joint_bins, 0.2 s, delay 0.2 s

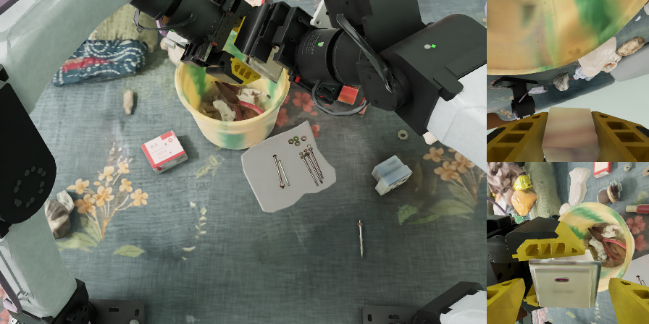R joints 32 80 70 -33 -11 53, 319 -22 236, 49 54 -68, -8 -75 -66, 76. L joints -21 112 101 -67 51 -83, 336 -4 203, -16 -77 -62, 86 -42 29, 38. Camera -6 -7 690, 37 4 -93, 3 -100 -3

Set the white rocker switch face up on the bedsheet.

128 128 128 128 128 128 206 128 128 128 128 128 128 62
